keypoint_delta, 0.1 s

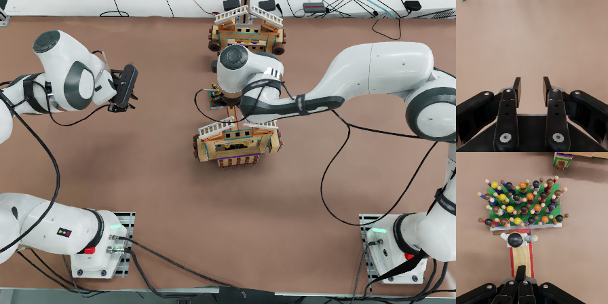R 7 912 498, -2 98 17, 100 1 7, 0. L -335 835 470, 21 97 10, -26 16 -95, 31. Camera 1044, -1 95 33, 100 1 0

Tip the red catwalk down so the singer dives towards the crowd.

R499500500505500500496500500 L500500500499501496501499504
